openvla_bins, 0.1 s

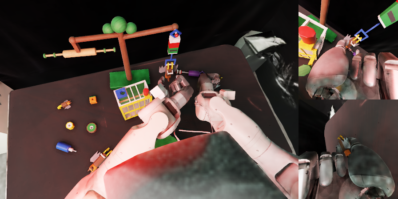R 294 -68 808, 75 -25 61, 51 80 -31, 38, tips -46 -74 199, -42 -119 199, -23 -78 100, -3 -80 92, 15 -86 82. L 79 -84 698, -22 -82 53, 97 -13 20, 46, tips -47 75 196, -46 131 198, -19 78 98, 0 79 93, 19 85 82. Camera 806, 0 -36 -93

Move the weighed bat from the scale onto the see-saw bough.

128 128 128 128 128 128 99 128 128 128 128 128 128 128 128 128 128 128 128 128 128 128 131 127 135 125 126 128 120 128 128 128 128 128 128 128 128 128 128 128 128 128 128 128
